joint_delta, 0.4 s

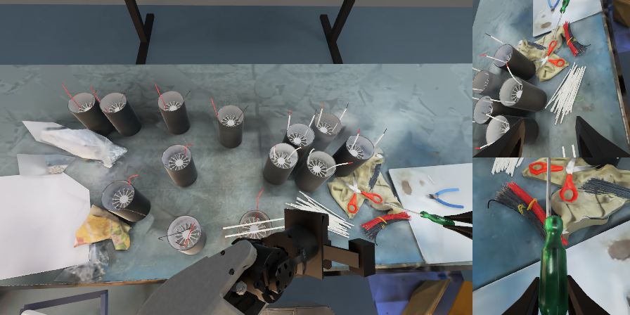R joints 13 -41 -9 85 -3 2 72, 458 -428 95, 32 70 -64, 92 -38 4, 23. L joints 14 54 -35 -133 3 31 44, 412 54 336, 31 -71 -63, -90 0 -43, 45. Camera 346 239 795, 44 -4 -90, -3 -100 3

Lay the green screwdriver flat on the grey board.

R542454406364428556530477 L500500500500500500500501
